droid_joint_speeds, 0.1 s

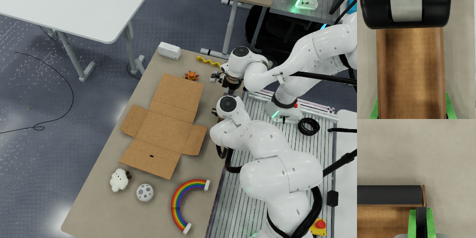R joints -8 -33 32 -165 25 132 2, 299 -293 31, 1 0 -100, 3 -100 0, 10. L joints -46 18 -16 -123 -20 161 48, 296 -175 11, 1 -42 -91, -100 -3 0, 55. Camera 305 570 1169, 16 -48 -86, -95 -32 0

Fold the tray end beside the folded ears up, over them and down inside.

[0.00, 0.00, 0.00, 0.00, 0.00, 0.00, 0.00, 1.00, -0.01, 0.00, 0.01, 0.00, 0.00, 0.00, 0.00, 0.45]
